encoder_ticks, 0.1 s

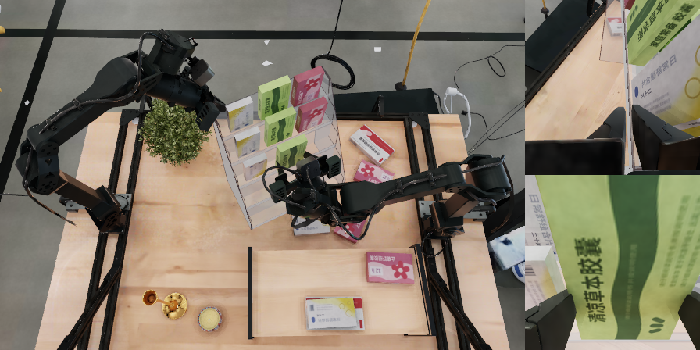R joints 7 98 67 -11 62 40, 111 -40 222, 85 43 -31, 45 -89 -1, 65. L joints 41 84 92 -55 19 -1, 195 126 323, 15 -71 -69, -86 -44 27, 3. Camera -291 17 1058, 39 2 -92, 2 -100 -1
2126,3158,2806,1923,2757,2501,65,2512,3009,3096,1422,2269,2034,3

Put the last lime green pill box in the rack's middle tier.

2093,3180,2798,2002,2737,2444,58,2512,3009,3096,1422,2269,2034,0
